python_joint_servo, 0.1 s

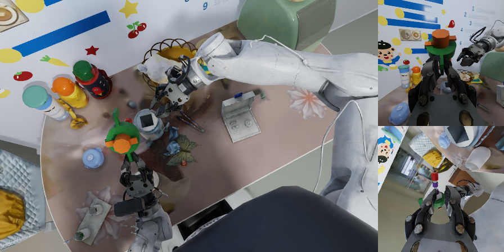R joints 3 -41 -9 -87 110 41 29, 456 -52 262, 4 88 -47, -80 -25 -54, 20. L joints 88 -61 -39 -107 67 34 44, 368 72 282, 83 -27 50, -32 -95 4, 8. Camera 213 -20 914, 22 -14 -97, -54 -84 0
right.servo_j([0.052, -0.713, -0.158, -1.511, 1.923, 0.710, 0.500])
right.gripper.move(0.020)
left.servo_j([1.530, -1.060, -0.675, -1.875, 1.166, 0.592, 0.769])
left.gripper.move(0.008)

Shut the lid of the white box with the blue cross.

right.servo_j([0.058, -0.624, -0.170, -1.572, 1.986, 0.740, 0.404])
right.gripper.move(0.019)
left.servo_j([1.507, -1.058, -0.658, -1.904, 1.183, 0.611, 0.668])
left.gripper.move(0.000)
